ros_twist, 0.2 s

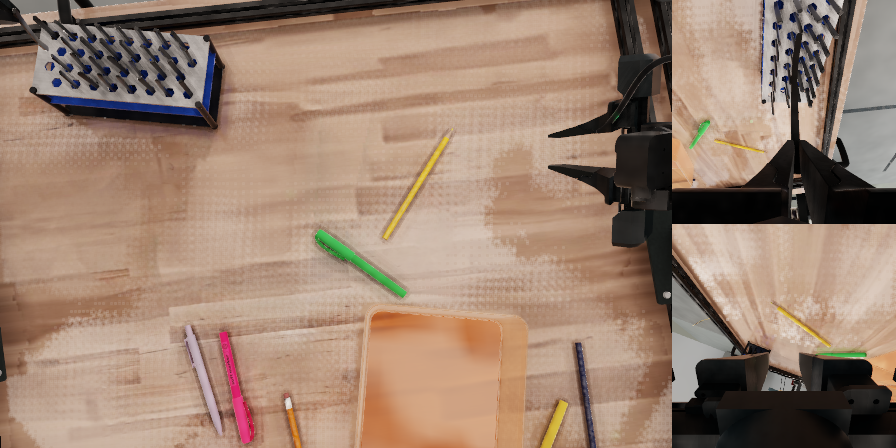R 124 -268 117, 24 75 -61, -94 3 -34, 30. L 267 244 260, 3 -47 -88, 99 -11 10, 3. Camera 5 -8 699, 11 -1 -99, -11 -99 0

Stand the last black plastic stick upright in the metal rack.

right_twist: {linear: {x: 0.000, y: 0.000, z: 0.000}, angular: {x: 0.00, y: 0.00, z: 0.00}}
right_gripper: {position: 0.030}
left_twist: {linear: {x: 0.157, y: 0.135, z: -0.002}, angular: {x: -0.77, y: 0.54, z: 0.96}}
left_gripper: {position: 0.000}
